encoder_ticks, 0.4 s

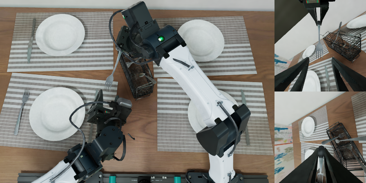R joints 37 120 125 -57 -4 51, 428 80 251, 46 41 -79, -10 -86 -51, 13. L joints -54 48 20 8 -51 17, 259 125 204, 98 0 -21, -12 -84 -54, 57. Camera 28 50 907, 34 -2 -94, 1 -100 2
2473,3410,3465,1404,2003,2626,13,1434,2600,2274,2142,1466,2241,57

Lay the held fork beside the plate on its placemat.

2474,3410,3464,1401,2004,2629,0,1450,2619,2275,2170,1474,2246,58
